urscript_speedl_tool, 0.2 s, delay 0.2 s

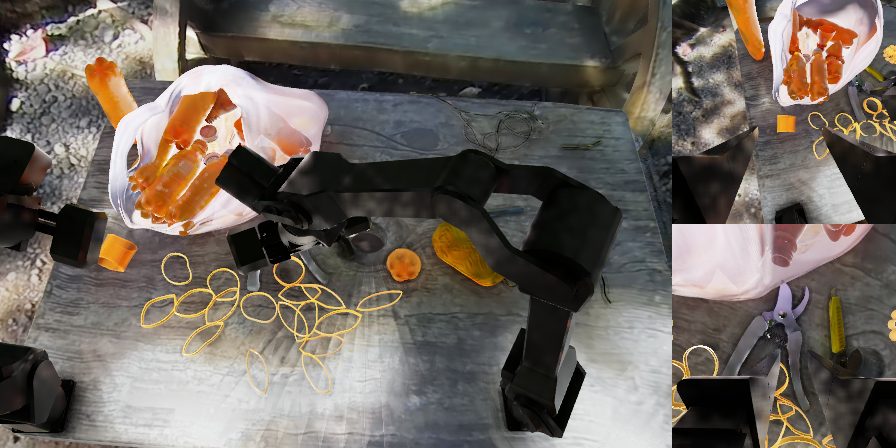R -57 687 367, -10 94 33, 93 -3 37, 30. L -331 559 325, 16 85 50, 96 -1 -29, 73. Camera 718, 0 87 50, 100 0 0

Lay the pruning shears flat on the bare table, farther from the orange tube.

speedl(in_tool([-0.006, 0.001, 0.012, 0.00, 0.00, 0.00]), a=5) # right
rq_move(166) # right
speedl(in_tool([0.000, 0.000, 0.000, 0.00, 0.00, 0.00]), a=5) # left
rq_move(40) # left
